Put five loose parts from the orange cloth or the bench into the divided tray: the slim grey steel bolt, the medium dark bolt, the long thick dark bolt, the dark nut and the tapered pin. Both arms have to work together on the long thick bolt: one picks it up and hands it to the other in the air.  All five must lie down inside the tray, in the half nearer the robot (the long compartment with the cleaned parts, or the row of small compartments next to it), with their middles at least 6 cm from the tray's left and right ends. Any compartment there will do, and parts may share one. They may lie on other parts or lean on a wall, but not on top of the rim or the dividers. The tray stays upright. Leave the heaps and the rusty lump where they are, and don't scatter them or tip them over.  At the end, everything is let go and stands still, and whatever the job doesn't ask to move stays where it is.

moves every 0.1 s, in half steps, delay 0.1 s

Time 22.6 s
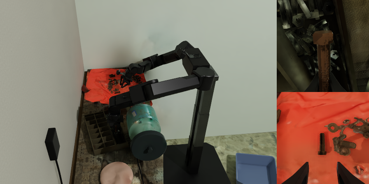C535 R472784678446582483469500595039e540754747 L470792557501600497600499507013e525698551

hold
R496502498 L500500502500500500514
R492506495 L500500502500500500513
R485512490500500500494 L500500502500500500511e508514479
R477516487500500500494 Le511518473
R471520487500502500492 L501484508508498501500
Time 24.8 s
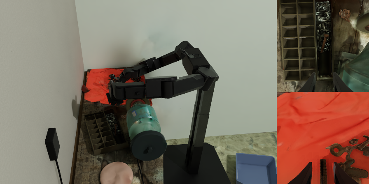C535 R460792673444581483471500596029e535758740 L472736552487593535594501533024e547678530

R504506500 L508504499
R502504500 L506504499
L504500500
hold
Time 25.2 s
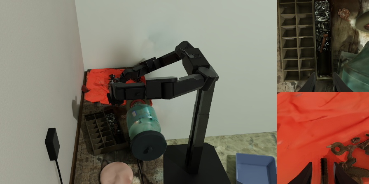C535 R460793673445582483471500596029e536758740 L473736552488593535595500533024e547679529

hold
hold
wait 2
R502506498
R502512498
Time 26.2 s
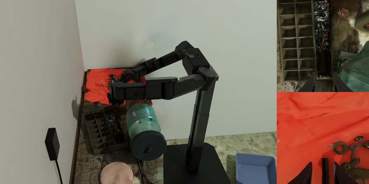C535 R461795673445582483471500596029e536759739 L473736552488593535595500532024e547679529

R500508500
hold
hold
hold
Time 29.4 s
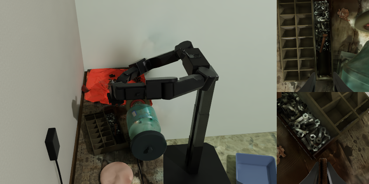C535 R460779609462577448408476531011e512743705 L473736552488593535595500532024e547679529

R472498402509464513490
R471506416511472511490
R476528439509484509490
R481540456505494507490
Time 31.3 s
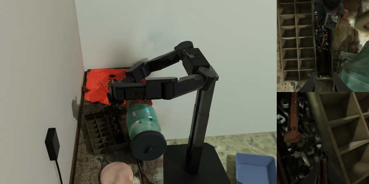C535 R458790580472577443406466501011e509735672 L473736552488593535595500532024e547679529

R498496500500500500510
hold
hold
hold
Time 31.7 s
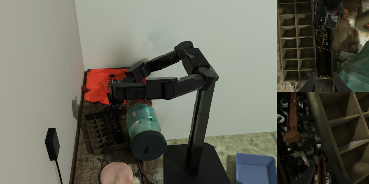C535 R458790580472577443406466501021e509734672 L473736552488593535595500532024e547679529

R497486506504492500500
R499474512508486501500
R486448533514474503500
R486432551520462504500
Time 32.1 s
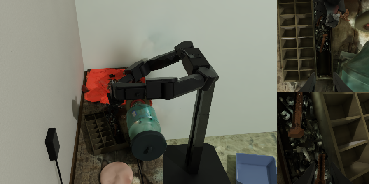C535 R460787582479580443406467489021e508729672 L473736552488593535595500532024e547679529

R469440583523462509500
R471458597525460507500
R476490610526466505500
R474500608524472505500
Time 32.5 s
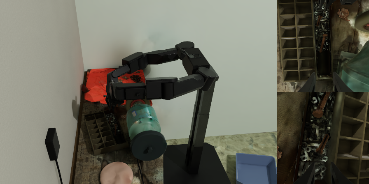C535 R459776594494587451418468452021e507712671 L473736552488593535595500532024e547679529

R485500601522470502500
R490494589520470504500
R496494592522466504500
R499498599524462505500
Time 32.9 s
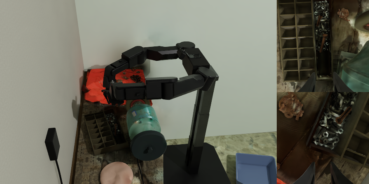C535 R457775612502593464433474430021e507702673 L473736552488593535595500532024e547679529

R501498607526456505500
R502498615528452503500
R503506607528458503508
R506516593524462501508e497492546
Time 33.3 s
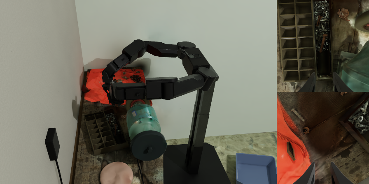C535 R455773632506598482460486409023e508694677 L473736552488593535595500532024e547679529

R513532564518468498512e494516542
R518544536509478495509
R522548518507482495510
R521540512505488494507
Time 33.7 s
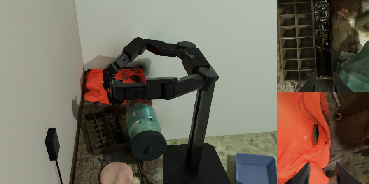C535 R454776643506600496480497402036e507693682 L473736552488593535595500532024e547679529

R511526511504494496500e494524515
R509518509e494522517
R514518498495502493500
R510512503496502496500
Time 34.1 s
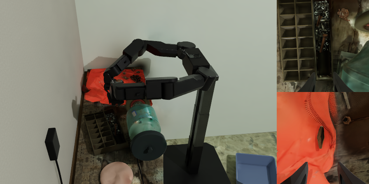C535 R455779645505600500485501401041e507696683 L473736552488593535595500532024e547679529

R510510503
R510510505
R508510505
R506508501
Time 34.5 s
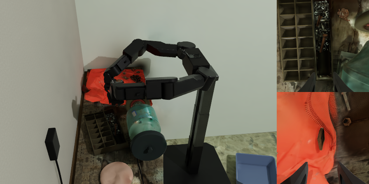C535 R456780645506600500484501401041e507696684 L473736552488593535595500532024e547679529

R504504498
hold
hold
hold
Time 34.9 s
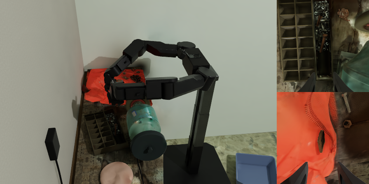C535 R456780645507600499484500401041e506697684 L473736552488593535595500532024e547679529

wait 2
R504516500500502500500
R506530503500504500500
R512554503500508498500
R514570503500510498500
R512564501500506498500e493556507
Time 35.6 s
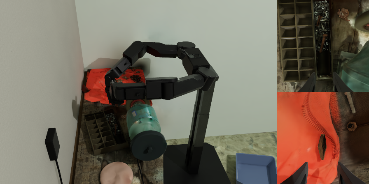C535 R458788645507600499480500402041e506701685 L473736552488593535595500532024e547679529

R506550503e495548506
R492526503
R487512505
R485500504
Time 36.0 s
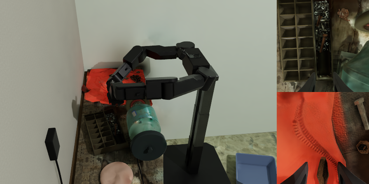C535 R461798645509600498479500402041e505710686 L473736552488593535595500532024e547679529

R490498501
R490498501
R490498501
R492498501
R492498501
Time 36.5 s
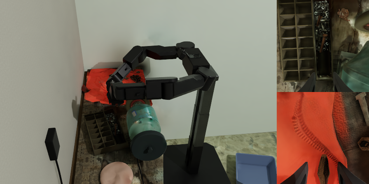C535 R460798645509600498478500402041e505710686 L473736552488593535595500532024e547679529

R494498499
R496498500
hold
hold
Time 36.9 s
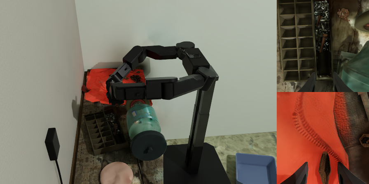C535 R459798646508600498478500403041e505710686 L473736552488593535595500532024e547679529

R498500500500500500460
R498500500500500500460
R500500498500500500474
R502500496500498500485
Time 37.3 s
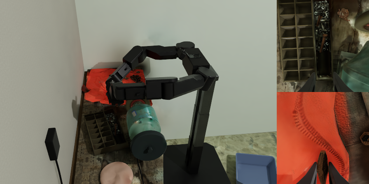C535 R459798646507600498477500403016e505710686 L473736552488593535595500532024e547679529

R502500498500498500485
R502500496500498500485
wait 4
R500486498
R500472498
R500440496498502500490
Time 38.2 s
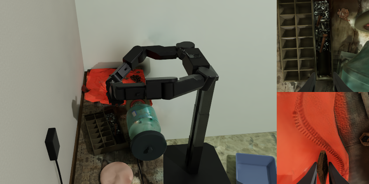C535 R459798646508600498478500402016e505709686 L473736552488593535595500532024e547679529

R494408495
R490404461484522500490
R493422433472542497490
R493456415468546497490
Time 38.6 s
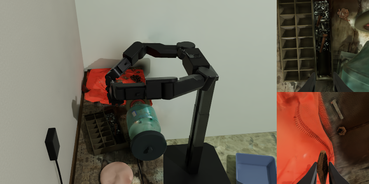C535 R459783641508599493468496405016e505703686 L473736552488593535595500532024e547679529

R498480407468548495490
R506494406467544490490
R505496414467540490490
R499494432473538491490
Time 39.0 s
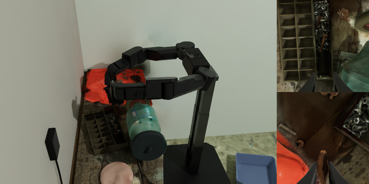C535 R458778623502596472440479423016e505711685 L473736552488593535595500532024e547679529

R501494438473534491490
R503496438475530491490
R506498440475528489490e507550495
R507498436475532489490e509548493
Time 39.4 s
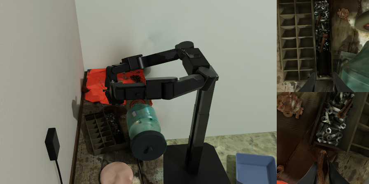C535 R458778611496590457423470444016e506725684 L473736552488593535595500532024e547679529

R496500445480534496490
R505506432473534491490
R510510425475532491490
R519512418477522493490
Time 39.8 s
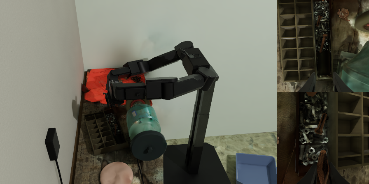C535 R456779600485584447410466472016e508737682 L473736552488593535595500532024e547679529

R519516420478518496490
R514528443488510497490
R514538461
R504530480
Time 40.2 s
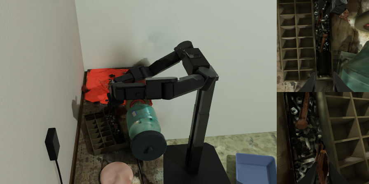C535 R459783585481577439407465486016e512745675 L473736552488593535595500532024e547679529

R503526492
R498514500
R500508502
R500506502
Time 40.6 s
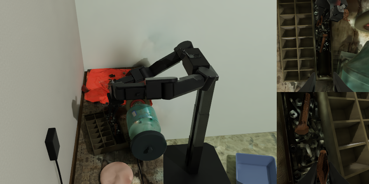C535 R459786583481577439407466486016e512745673 L473736552488593535595500532024e547679529

hold
R500504502
R500504502
hold
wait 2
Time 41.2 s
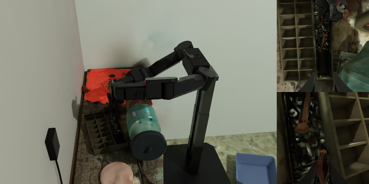C535 R459787583481577439407466486016e512745673 L473736552488593535595500532024e547679529

hold
hold
R500500500500502500514
R500500500500502500512
R502498496498500500510
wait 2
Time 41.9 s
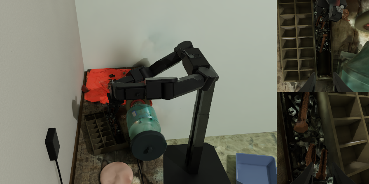C535 R459787583480578440407466487025e512745673 L473736552488593535595500532024e547679529

hold
R500494504500504498500
R497486508500510498500
R498466518495522493500
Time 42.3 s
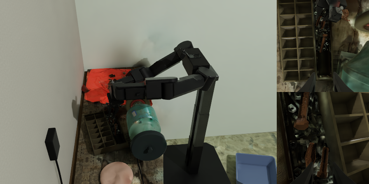C535 R459788584479579442406467488025e513747673 L473736552488593535595500532024e547679529

R497452532493532491500
R503452551493542491500
R507456569493550489500
R525468571491548489500e538572554
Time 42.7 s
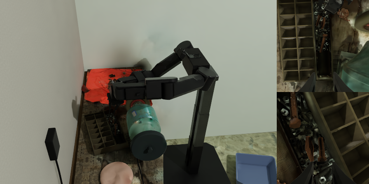C535 R460781591471581449404475515025e518757677 L473736552488593535595500532024e547679529

R537474570493548491500e539562552
R539480583499548494500
R548486574495546491500
R540488561494538495500e530536535
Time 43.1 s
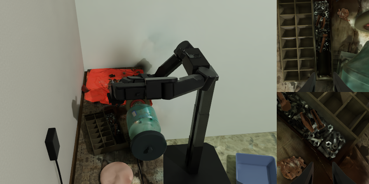C535 R468779605463584460415487551025e526770684 L473736552488593535595500532024e547679529

R525484551496530498500e510512539
R519484552504524500500
R521488545500524498500
R527496547502526496500e446426589
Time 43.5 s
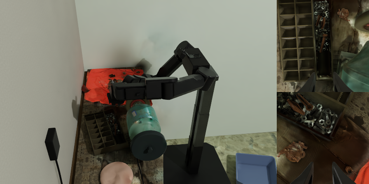C535 R474778614459585466430495572025e529774691 L473736552488593535595500532024e547679529

R518490560508528499500e434400591
R514476558506526503500
R523484549504526498500
R527504545503528492500e460414534
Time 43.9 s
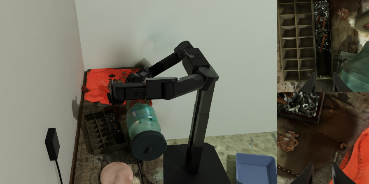C535 R479778624458588476450499586025e519759704 L473736552488593535595500532024e547679529

R511502549506528499500
R502508536502524496505
R499518528502522496505e488470503
R496520522504516496500e488470501
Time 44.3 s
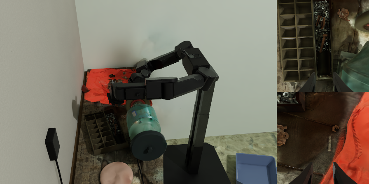C535 R483781630459590485468502595028e515750707 L473736552488593535595500532024e547679529

R486508519504510500500
R484502516502508500500
R488500515e495486506
R491498513e495484508
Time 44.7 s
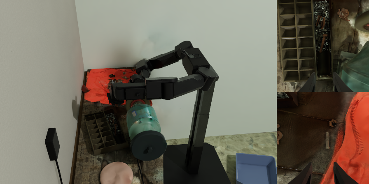C535 R484783631460591488473501596029e513747706 L473736552488593535595500532024e547679529

R489494513
R489494513
R489496513
R491496511
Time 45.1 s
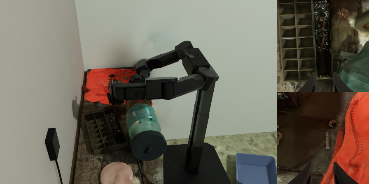C535 R483783631460591488474501596029e513746706 L473736552488593535595500532024e547679529

R493498509
R498500504
hold
hold
